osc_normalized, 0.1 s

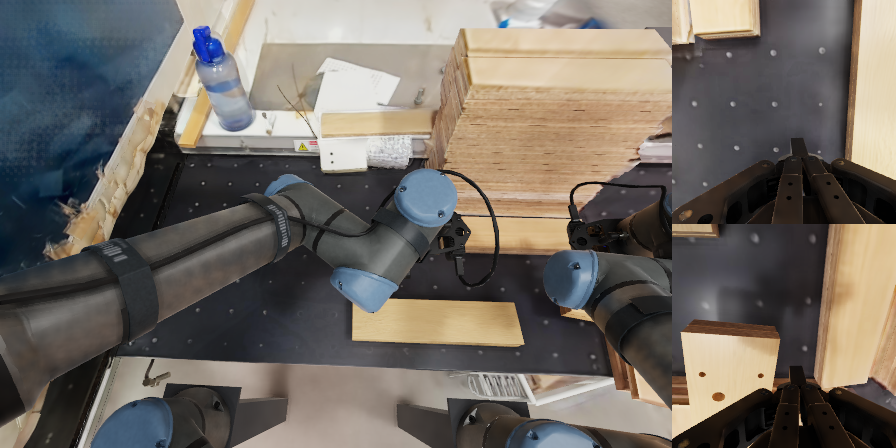R 351 -514 123, 16 -20 -97, 99 3 16, 0. L 347 -110 122, 16 -5 -99, -99 -2 -16, 0. Camera 78 4 742, 48 4 -87, 5 -100 -1

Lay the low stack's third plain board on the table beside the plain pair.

[0.025, -0.024, -0.005, -0.015, 0.001, -0.006, 1.00, 0.027, -0.026, -0.006, 0.000, 0.000, 0.000, 1.00]
